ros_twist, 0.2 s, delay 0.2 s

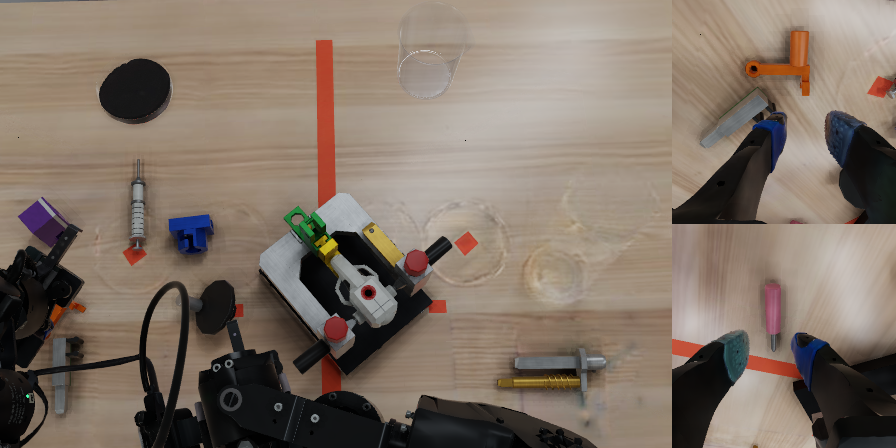R 178 64 48, 0 2 -100, 97 26 1, 28. L 292 268 65, 20 2 -98, 81 -57 15, 24. Camera 129 -4 816, 30 -1 -95, -4 -100 0

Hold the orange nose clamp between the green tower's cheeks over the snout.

right_twist: {linear: {x: 0.000, y: 0.000, z: 0.000}, angular: {x: 0.00, y: 0.00, z: 0.00}}
right_gripper: {position: 0.029}
left_twist: {linear: {x: 0.008, y: 0.009, z: -0.030}, angular: {x: 0.00, y: -0.01, z: 0.00}}
left_gripper: {position: 0.024}
